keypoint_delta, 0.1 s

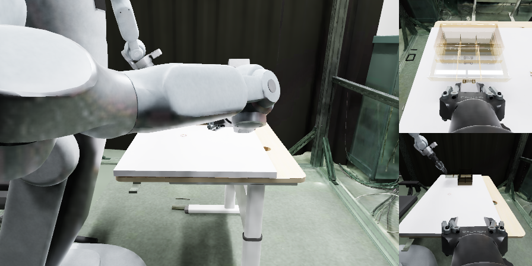R 82 235 755, 1 50 87, 100 0 -1, 72. L -128 297 1397, 57 82 0, -1 0 -100, 42. Camera 403, 0 31 95, 100 -1 0

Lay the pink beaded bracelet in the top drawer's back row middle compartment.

R500500500504500500495500500 L499495499501499496501499505
